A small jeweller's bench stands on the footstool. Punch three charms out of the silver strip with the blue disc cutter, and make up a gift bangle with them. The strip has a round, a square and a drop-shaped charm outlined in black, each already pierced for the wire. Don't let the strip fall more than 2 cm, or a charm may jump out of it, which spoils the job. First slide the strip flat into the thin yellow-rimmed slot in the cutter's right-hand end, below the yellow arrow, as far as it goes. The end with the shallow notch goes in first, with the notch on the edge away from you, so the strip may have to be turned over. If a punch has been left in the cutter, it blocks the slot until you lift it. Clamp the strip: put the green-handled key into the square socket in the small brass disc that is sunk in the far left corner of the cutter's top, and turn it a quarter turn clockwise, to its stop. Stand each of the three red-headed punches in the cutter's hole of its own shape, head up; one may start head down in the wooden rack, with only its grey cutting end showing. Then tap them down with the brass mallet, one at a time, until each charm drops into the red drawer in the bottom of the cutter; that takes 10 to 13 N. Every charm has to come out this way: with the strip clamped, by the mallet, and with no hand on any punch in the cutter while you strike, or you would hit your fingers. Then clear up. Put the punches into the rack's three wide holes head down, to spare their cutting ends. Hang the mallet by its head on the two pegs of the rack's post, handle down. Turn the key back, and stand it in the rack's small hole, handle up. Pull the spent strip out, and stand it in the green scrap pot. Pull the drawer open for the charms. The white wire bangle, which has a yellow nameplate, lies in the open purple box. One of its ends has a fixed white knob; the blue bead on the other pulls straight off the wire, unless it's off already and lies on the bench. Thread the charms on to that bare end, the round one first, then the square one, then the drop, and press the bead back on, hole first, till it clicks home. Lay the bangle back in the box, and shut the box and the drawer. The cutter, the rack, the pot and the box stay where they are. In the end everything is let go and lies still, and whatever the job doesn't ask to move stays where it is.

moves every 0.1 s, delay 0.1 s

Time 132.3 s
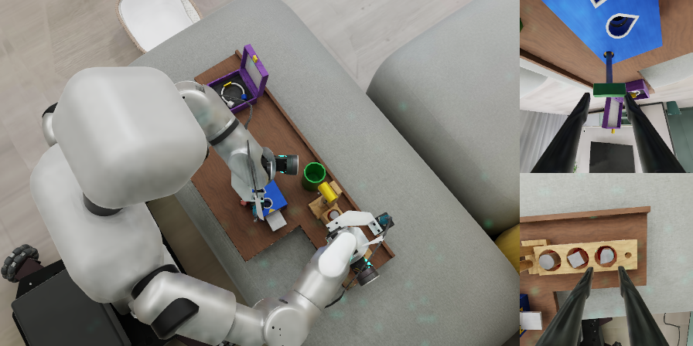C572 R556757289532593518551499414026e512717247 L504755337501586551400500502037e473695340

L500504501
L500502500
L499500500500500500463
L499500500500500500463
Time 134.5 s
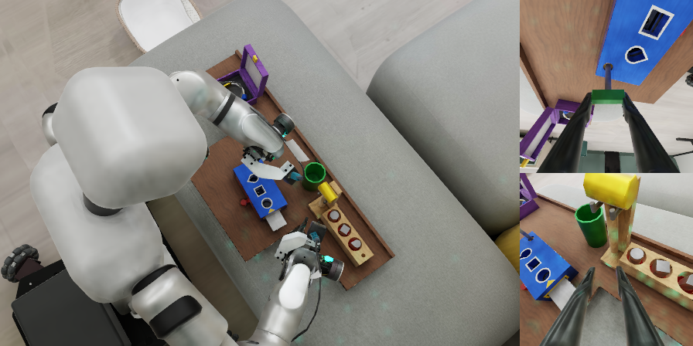C572 R532754301525546585594508468022e500722230 L504756337487598513436502423032e470697349

R475501509514483492500 L501500500494473492500
R481501507511488494500 L501500500495473491500
R486501505508492496500 L500500500497472490500
R493501502503496498500 L500500500498474491500
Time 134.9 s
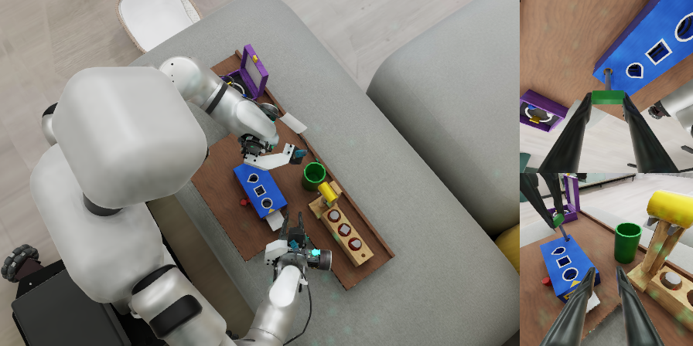C572 R523753305509526596600501491022e498724231 L504756337497600502473501404032e467697355

R497502500 L501500500498477491500
R499502500 L501500500499483493500
R499502500 L500500500500488496500
L500500500500494498500
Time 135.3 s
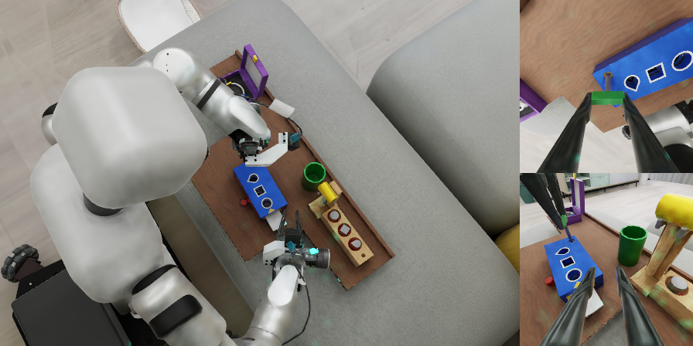C572 R522753305507524597600500493022e498725231 L504756337508600502504502400032e464698359

hold
hold
hold
L500500500499496500490
L500500500499493500490
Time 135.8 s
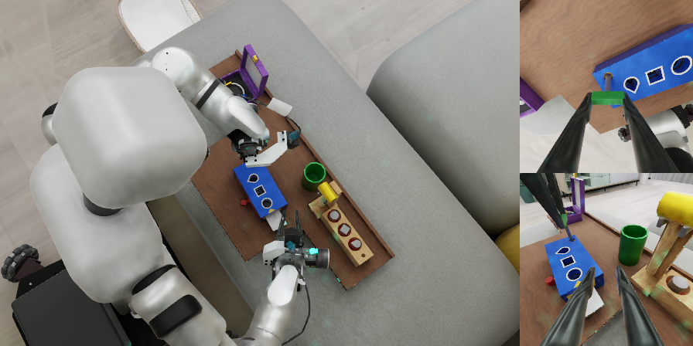C572 R522753305507524597600500493022e498725231 L504756337509600502508501400032e464699359

L500500500500500500490
L500500500500500500490
hold
hold
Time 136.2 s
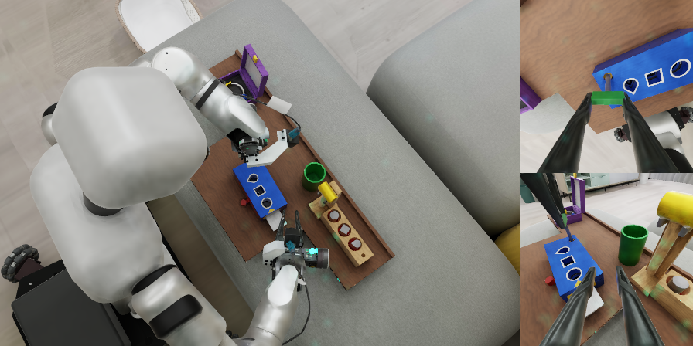C572 R522753305507524597600500493022e498725231 L504756337509600502512501401032e464699359

hold
hold
L500500500500503500490
L500500500500506500490
L500500500500506500490
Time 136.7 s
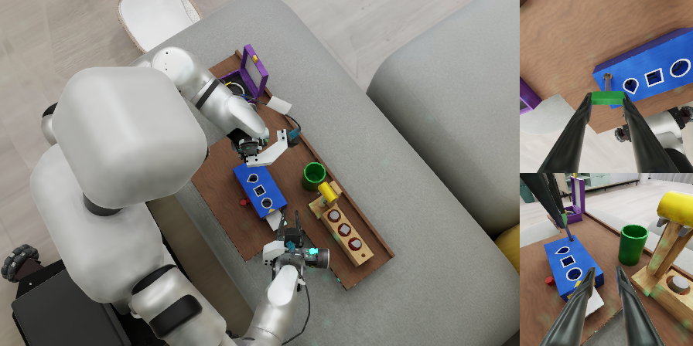C572 R522753305507524597600500493022e498725231 L504756337509600502509501400032e464699359

L500500500500505500490
L500500500500503500514
L500500500500501500511
L500500500500501500508
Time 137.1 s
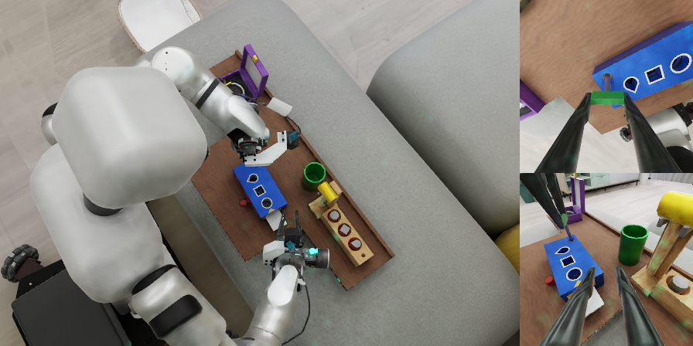C572 R522753305507524597600500493022e498725231 L504756337510600501504501400037e464699359

hold
hold
hold
R490497515501498499500 L500491500
R480493530501496499500 L499481500
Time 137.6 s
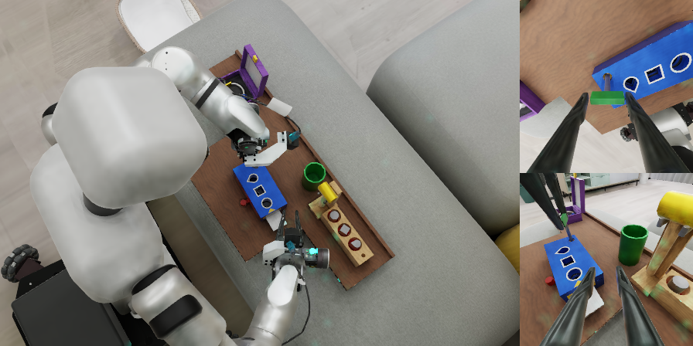C572 R521754306507525597600500493022e498726232 L504756337509600501503501400041e463698360

R471488543502495499500 L488481508499502492500
R467488549503495498500 L477485515498505484500
R469489546503495499500 L468492522497508478500e451491537
R474491540502495499500 L463497525496509475500e439496534
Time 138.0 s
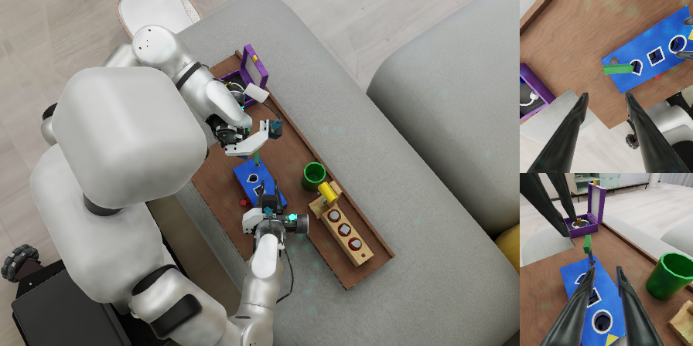C572 R509751324501523597600498500022e497732242 L497749341526597498497499400041e452694369

R486498526502497499500 L459499527496509475500
R496505514 L459500526496509475500
R499504506 L462501523496507478500
R499500502 L464501521496506480500
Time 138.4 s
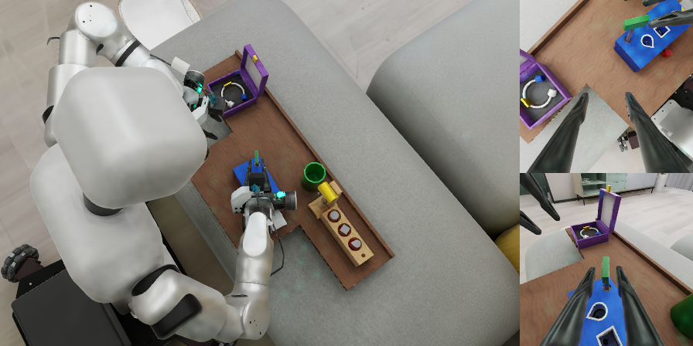C572 R503751333498522598600497503022e496735250 L481748352560578486480498402041e425694378

L473501516498504485500
L481502513499502491500
L491501507499501496500
L497501503
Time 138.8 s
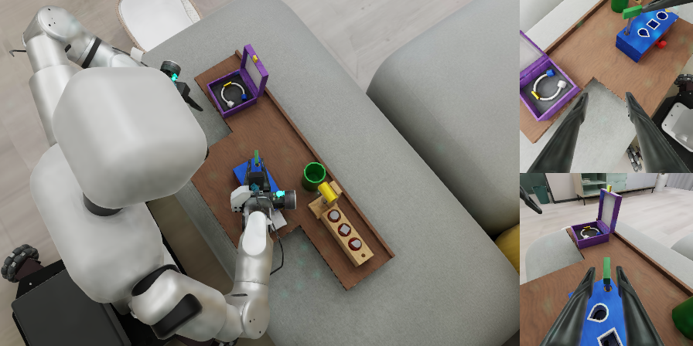C572 R503751334497522598600497503022e496735251 L471748358574564479473500404041e408694376

hold
hold
R501505504
R501510508
R500510508
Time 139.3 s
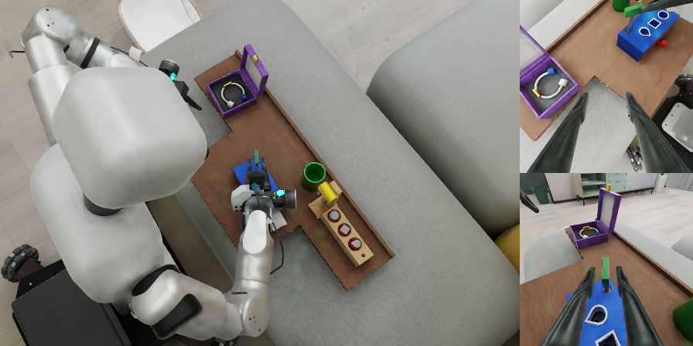C572 R504752335498521598600497503022e496735252 L471748358574564479473500404041e408694375

R499508507501499499500
R499506505
R500504503
R500502501
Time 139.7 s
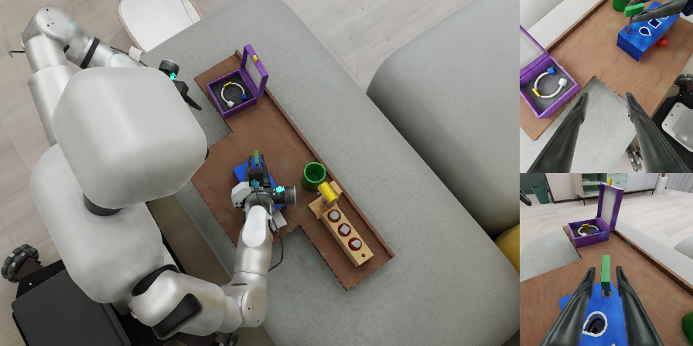C572 R503755337497521598600496504022e495736255 L471748358574564479473500404041e408694375

hold
R500500500499500500477
R500500500499500500477
R500499500500500500492
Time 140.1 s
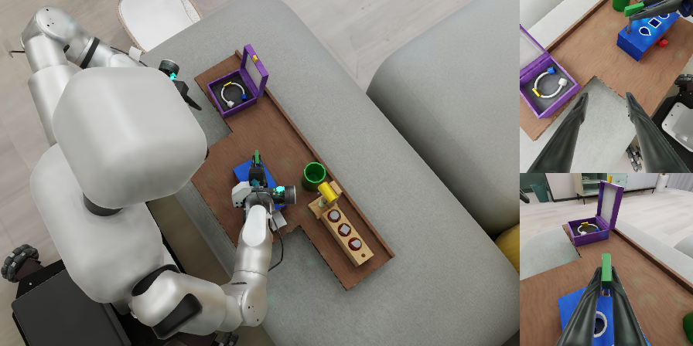C572 R503756338497521598600496504008e495736256 L471748358574564479473500404041e408694375

R500499500500500501493
R500499500500500501493
R500500500500500500493
hold
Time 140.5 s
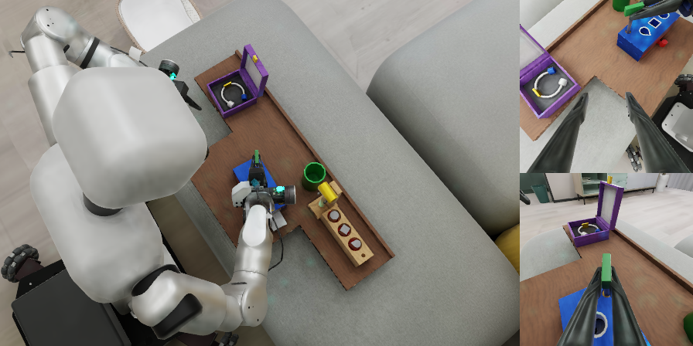C572 R503756338497521598600496504007e495736256 L471748358574564479473500404041e408694375

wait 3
R500497500
R500495500
R500492500
R500490500
R506482494501502500493
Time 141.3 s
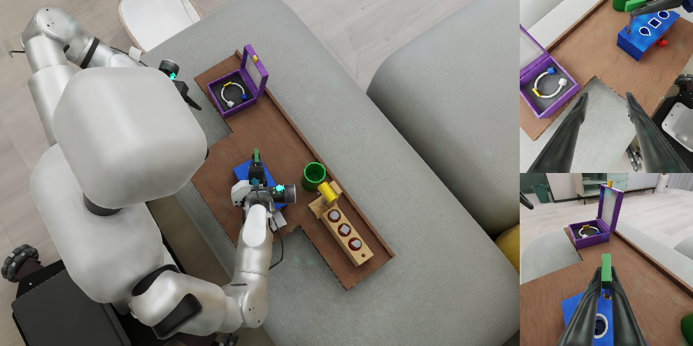C572 R503753338497521598600497504007e496735255 L471748358574564479473500404041e408694375

R512476488502504499493
R525484474503509499493
R536493461503513499493
R540496456503514499493
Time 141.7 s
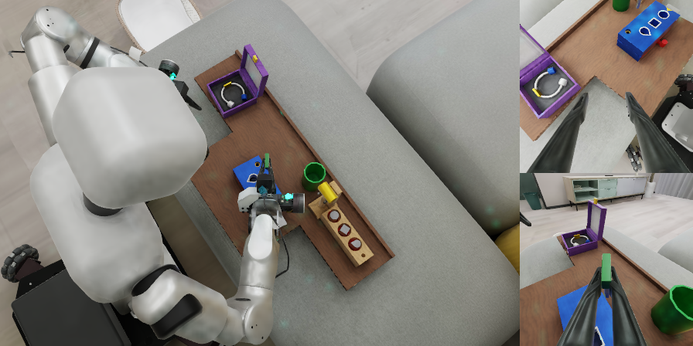C572 R511745330506517598600495494007e498733247 L471748358574564479473500404041e408694375

R540495456503513499493
R541495456503514499493
R541495456504514499493
R542499457504516498493
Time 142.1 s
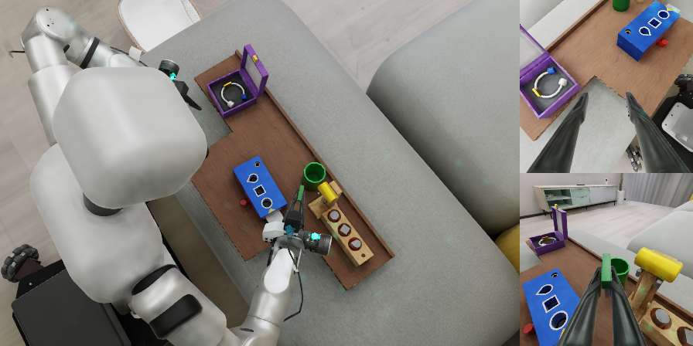C572 R529742311527511596596495474007e498727235 L471748358574564479473500404041e408694375

R543502457504518498493e493497489
R544506458505521499493e492503496
R545508460506524499493
R540509465506523498493
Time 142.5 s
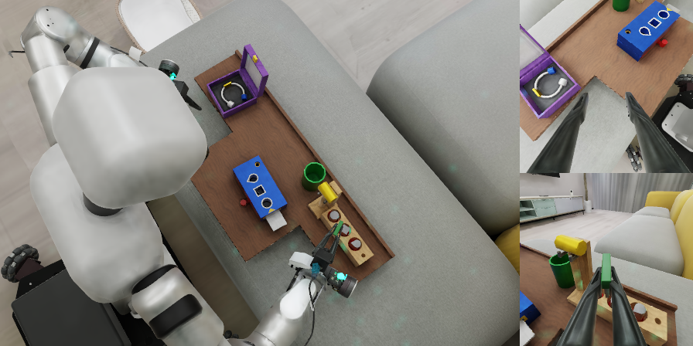C572 R548743293553503585585496447007e496726231 L471748358574564479473500404041e408694375

R536509469506521498493
R522512482504512499493
R509515493502505500493
R502511499
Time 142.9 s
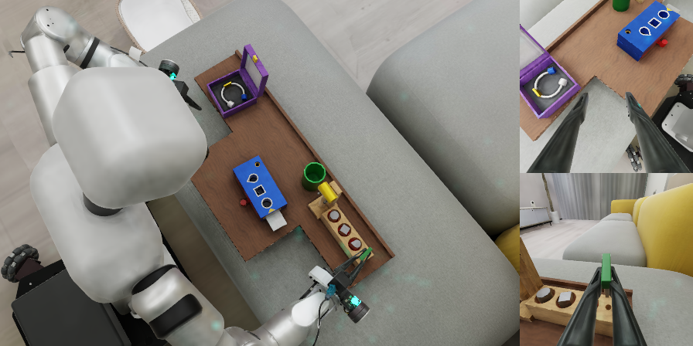C572 R560748282572496569569498428007e496729235 L471748358574564479473500404041e408694375

R500505500
R500503500
R500503500
hold
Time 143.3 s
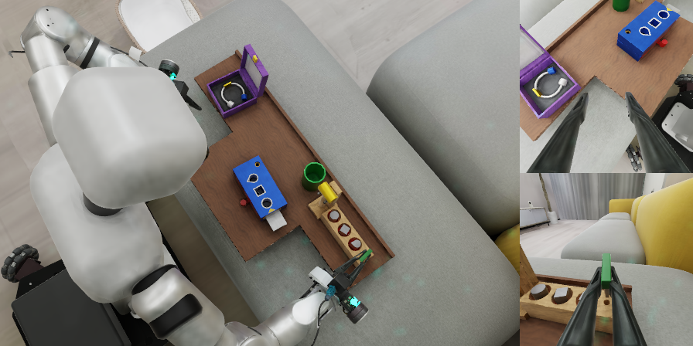C572 R560750282573496569569499427007e496730237 L471748358574564479473500404041e408694375

hold
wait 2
R500501500500499500508
R500502500
R500503500
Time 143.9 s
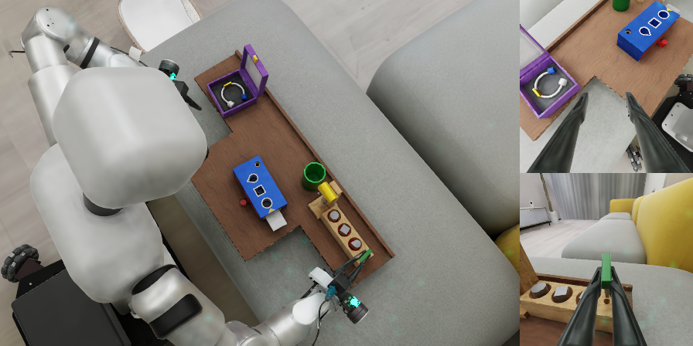C572 R560751282572496569569499428008e496730237 L471748358574564479473500404041e408694375

R500503500
R499503499
R498503498
R497504498
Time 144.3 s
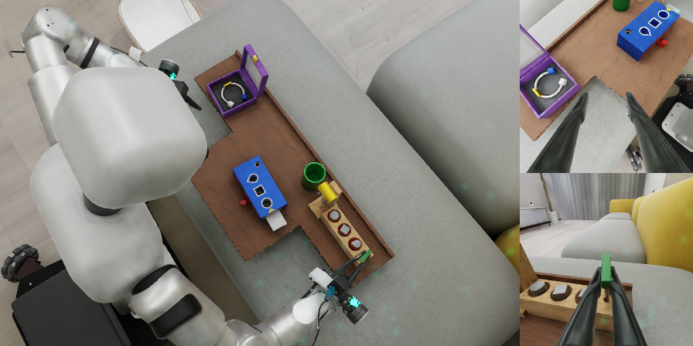C572 R560751282572495569569499428008e496730238 L471748358574564479473500404041e408694375

R497504497
R501505501495499506500
R505505505489500512500
R505501505491500509500
